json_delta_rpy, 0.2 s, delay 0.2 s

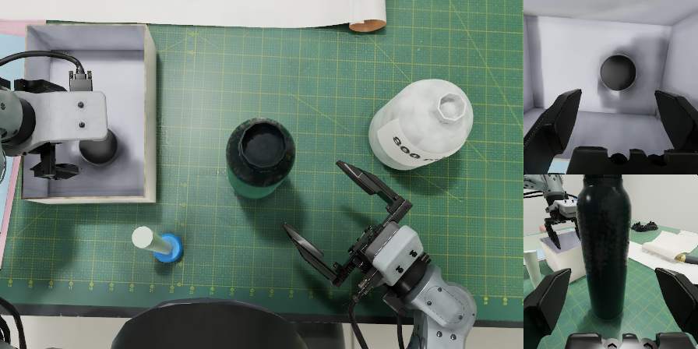R 192 -89 144, 64 77 -3, 77 -64 -3, 82. L 259 192 76, 1 -31 -95, -100 -9 2, 71. Camera 149 2 784, 10 -4 -99, 3 -100 5

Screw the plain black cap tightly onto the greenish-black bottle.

{"right": {"position": {"x": -0.1, "y": 3.4, "z": -0.6}, "rotation": {"roll": 0.1, "pitch": -0.1, "yaw": 0.1}}, "left": {"position": {"x": -1.3, "y": -0.6, "z": -1.2}, "rotation": {"roll": 1.2, "pitch": 0.4, "yaw": -1.2}, "grip": 0.86}}
